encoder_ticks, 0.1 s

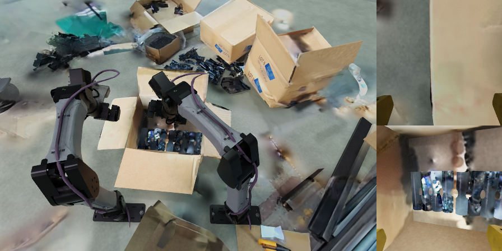R joints 41 107 106 -66 0 45, 329 55 216, 29 25 -92, -3 -96 -27, 94. L joints 13 88 85 -65 0 18, 340 310 214, 37 9 -93, -6 -99 -12, 93. Camera -90 -34 869, 51 0 -86, 2 -100 1
2513,3264,3254,1293,2044,2560,94,2198,3050,3020,1307,2046,2250,93

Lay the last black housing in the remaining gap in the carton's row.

2514,3271,3256,1291,2044,2562,94,2198,3050,3020,1307,2046,2250,94
